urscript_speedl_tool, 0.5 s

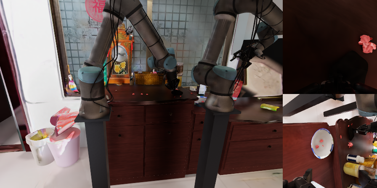R 725 121 1140, -74 67 6, -67 -74 6, 88. L 248 309 1046, 22 97 14, 82 -26 50, 9. Camera 445, 0 30 95, 100 -1 0

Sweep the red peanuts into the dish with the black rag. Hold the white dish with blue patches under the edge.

speedl(in_tool([0.000, 0.000, 0.000, 0.00, 0.00, 0.00]), a=5) # right
rq_move(0) # right
speedl(in_tool([0.014, -0.055, -0.015, 0.02, 0.02, -0.02]), a=5) # left
rq_move(255) # left
